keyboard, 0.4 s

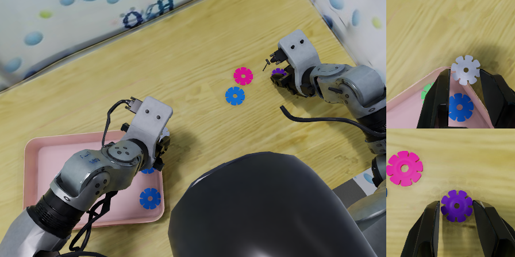R 184 684 314, -32 82 48, 85 2 52, 30. L -64 648 172, 28 83 49, 87 0 -49, 30. Camera 713, 0 96 28, 100 0 0

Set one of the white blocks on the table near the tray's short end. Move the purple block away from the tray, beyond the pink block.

R> d17 f2 w14 e5 x3 L> d17 f3 w4 x3
